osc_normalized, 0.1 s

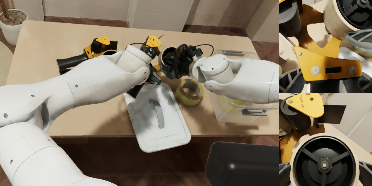R 602 -27 197, 73 34 -59, 61 -71 35, 83. L 556 60 152, 57 -33 -76, -54 -84 -4, 46. Camera -33 203 853, 57 -14 -81, 0 -99 17

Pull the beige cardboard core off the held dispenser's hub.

[-0.012, 0.003, 0.023, -0.034, -0.048, 0.006, 0.02, 0.000, 0.000, 0.000, 0.000, 0.000, 0.000, 0.98]
